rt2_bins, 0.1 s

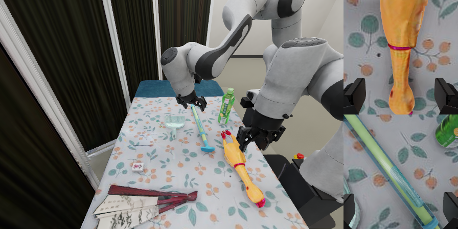R 495 -26 138, -36 -34 -87, -86 48 17, 85. L 318 249 165, 0 0 -100, -99 -16 0, 66. Camera 580 596 550, 4 -81 -59, -100 -5 0

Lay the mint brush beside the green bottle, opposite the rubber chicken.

0 136 130 127 137 122 138 0 128 128 128 128 128 128 58
